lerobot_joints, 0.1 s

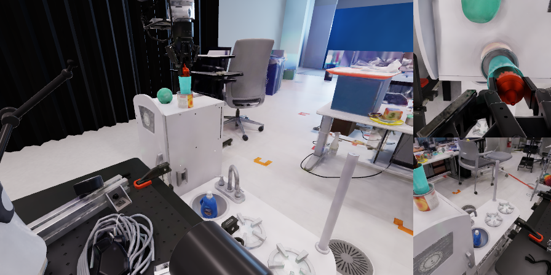R joints 44 27 -12 -93 5 119 115, 563 369 514, -1 -1 -100, 100 9 -1, 34. Camera 135 -319 619, 55 72 -43, 79 -61 0
{"j1.pos": 43.9, "j2.pos": 27.2, "j3.pos": -12.3, "j4.pos": -93.3, "j5.pos": 5.0, "j6.pos": 118.8, "j7.pos": 115.3, "grip.pos": 39}

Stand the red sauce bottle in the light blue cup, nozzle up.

{"j1.pos": 44.0, "j2.pos": 26.1, "j3.pos": -12.2, "j4.pos": -95.6, "j5.pos": 5.1, "j6.pos": 120.9, "j7.pos": 115.1, "grip.pos": 1}
